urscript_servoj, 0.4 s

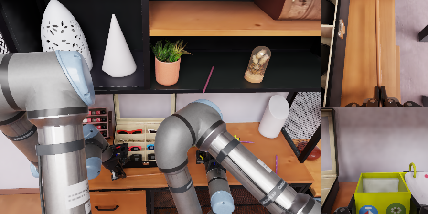R joints -51 -169 -130 103 47 11, 545 -267 140, 98 -9 -20, -9 -100 1, 70. L joints -83 -130 -128 -14 70 94, 473 129 44, 1 -35 -94, -100 -5 0, 6. Camera -111 2 947, 76 -4 -65, -4 -100 2
servoj([-0.8903, -2.9507, -2.2651, 1.7964, 0.8136, 0.1837]) # right
rq_move(51) # right
servoj([-1.4474, -2.2763, -2.2286, -0.2375, 1.2197, 1.6421]) # left
rq_move(237) # left

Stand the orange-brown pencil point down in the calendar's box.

servoj([-0.8728, -3.1144, -2.1311, 1.8572, 0.8042, 0.1697]) # right
rq_move(169) # right
servoj([-1.4477, -2.2806, -2.2279, -0.2336, 1.2203, 1.6417]) # left
rq_move(255) # left
